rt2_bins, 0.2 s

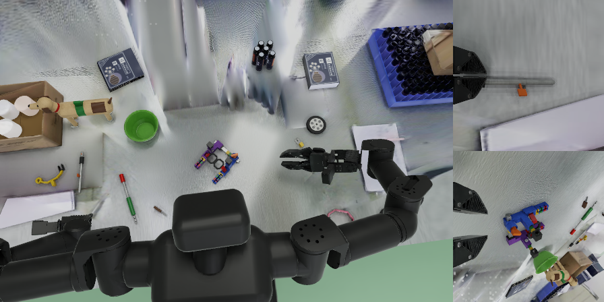R 339 -273 138, 18 87 -46, 73 20 65, 30. L 104 587 35, -3 49 -87, 100 6 0, 6. Camera 43 -41 1224, 30 -1 -96, -4 -100 -1

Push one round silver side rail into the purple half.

0 128 128 128 128 128 128 182 131 119 144 128 127 128 179
